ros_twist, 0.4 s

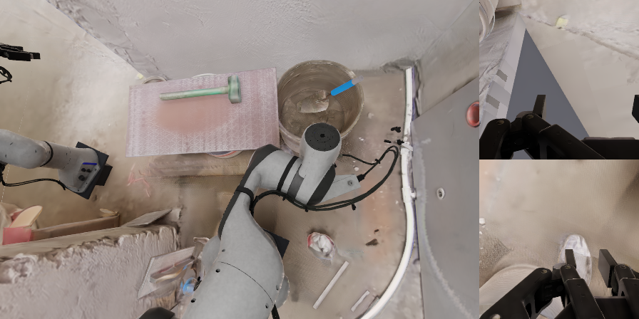R 320 -556 313, -14 -8 -99, -70 71 5, 31. L 349 532 501, 49 -1 -87, 0 100 -1, 88. Camera 225 -518 1149, 7 25 -97, 39 -90 -20

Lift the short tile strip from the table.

right_twist: {linear: {x: -0.068, y: -0.111, z: -0.057}, angular: {x: -0.01, y: 0.00, z: -0.29}}
right_gripper: {position: 0.031}
left_twist: {linear: {x: 0.000, y: 0.000, z: 0.000}, angular: {x: 0.00, y: 0.00, z: 0.00}}
left_gripper: {position: 0.089}
